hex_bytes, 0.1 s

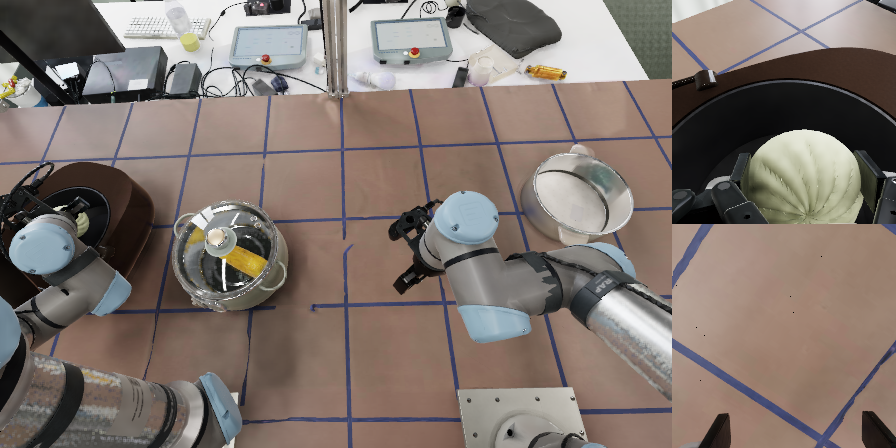R 161 694 179, 0 100 0, 80 1 60, 88. L -673 644 308, -62 63 48, 61 0 79, 72. Camera 803, -3 91 40, 100 4 0

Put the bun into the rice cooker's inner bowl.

8008008008008008000007DD7FB8337FE816803A44
